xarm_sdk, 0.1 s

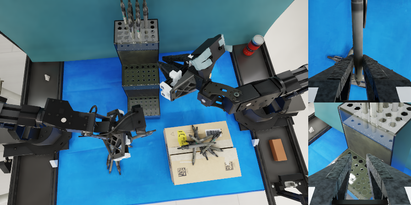R 90 -33 371, 72 63 -27, 63 -77 -11, 17. L -88 96 180, -14 -36 -92, -98 -11 19, 9. Camera -146 18 779, 29 -3 -96, -11 -99 0
right.set_servo_cartesian([90.0, -33.2, 370.8, -158.8, -73.0, 19.1])
right.set_gripper_position(266)
left.set_servo_cartesian([-88.4, 96.1, 180.1, 168.7, -19.6, -79.8])
left.set_gripper_position(132)

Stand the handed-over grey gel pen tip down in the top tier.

right.set_servo_cartesian([69.8, -32.5, 363.5, -156.9, -74.6, 17.7])
right.set_gripper_position(347)
left.set_servo_cartesian([-71.6, 87.7, 209.9, 168.5, -27.1, -80.3])
left.set_gripper_position(0)
